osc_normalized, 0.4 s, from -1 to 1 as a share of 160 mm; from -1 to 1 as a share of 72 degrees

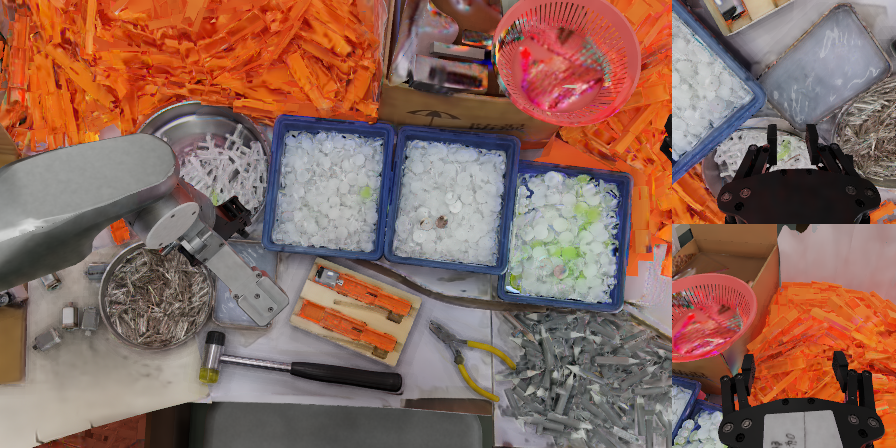R 462 -339 243, 93 22 -28, 24 -97 2, 70. L 351 157 64, 8 -18 -98, -71 68 -18, 26. Camera 118 14 1062, 25 2 -97, 7 -100 0

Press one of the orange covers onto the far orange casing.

[0.000, 0.000, 0.000, 0.000, 0.000, 0.000, -1.00, 0.195, 0.733, -0.008, 0.021, -0.043, -0.307, 0.26]
